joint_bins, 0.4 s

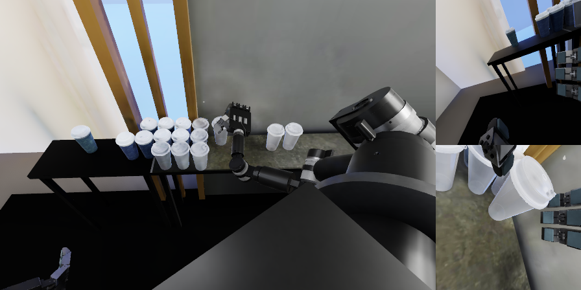R joints 117 -60 -119 -47 103 -65 -46, 667 -486 183, 37 20 -91, -27 96 11, 80, tips -109 -50 141, -140 -149 135, -109 -162 138, -83 -180 130. L joints -76 -67 -141 85 -68 -109 -2, 480 412 94, 89 31 -34, 32 -95 -3, 114, tips -112 41 144, -162 176 129, -136 197 130, -109 216 121. Torso joints 119. Base. Head -34 47. Camera 29 -37 880, 57 -38 -73, -55 -83 0

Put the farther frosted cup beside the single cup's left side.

109 149 130 105 135 144 137 176 128 128 128 128 128 128 128 128 128 128 128 128 128 128 128 128 128 128 128 255 128 128 128 128 128 128 128 128 128 128 128 128 128 128 128 128 128 128
